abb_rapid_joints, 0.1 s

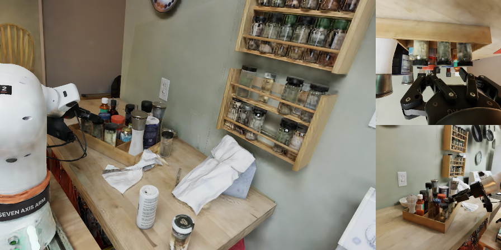R joints -12 -83 115 -154 148 167 -43, 303 338 133, 81 33 -48, -38 93 0, 65. Camera -74 -515 520, 69 62 -37, 71 -68 18
MoveAbsJ [-11.7,-83.3,114.7,-154.2,148.2,166.6,-42.8], vmax, fine, tool0;
g_MoveTo 64.9;

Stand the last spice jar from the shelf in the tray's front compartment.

MoveAbsJ [-6.3,-73.5,106.9,-159.7,137.9,170.1,-41.7], vmax, fine, tool0;
g_MoveTo 85.1;
